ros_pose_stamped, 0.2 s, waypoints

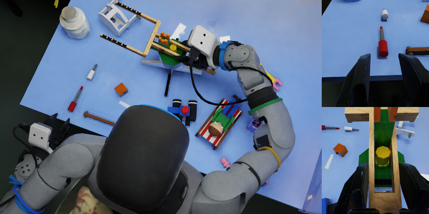R 315 42 155, 0 86 -52, 100 -1 0, 33. L 58 284 42, 94 -1 -35, -1 -100 1, 32. Camera -14 -32 1008, 20 8 -98, 36 -93 0
right_pose: {position: {x: 0.3145, y: 0.0422, z: 0.1553}, orientation: {x: -0.618, y: -0.614, z: -0.348, w: 0.347}}
right_gripper: {position: 0.0325}
left_pose: {position: {x: 0.0585, y: 0.2843, z: 0.0416}, orientation: {x: 0.821, y: -0.002, z: 0.571, w: 0.006}}
left_gripper: {position: 0.0324}

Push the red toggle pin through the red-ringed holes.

right_pose: {position: {x: 0.3145, y: 0.0414, z: 0.1555}, orientation: {x: -0.616, y: -0.616, z: -0.348, w: 0.346}}
right_gripper: {position: 0.0000}
left_pose: {position: {x: 0.0845, y: 0.2836, z: 0.0176}, orientation: {x: 0.821, y: -0.011, z: 0.570, w: 0.011}}
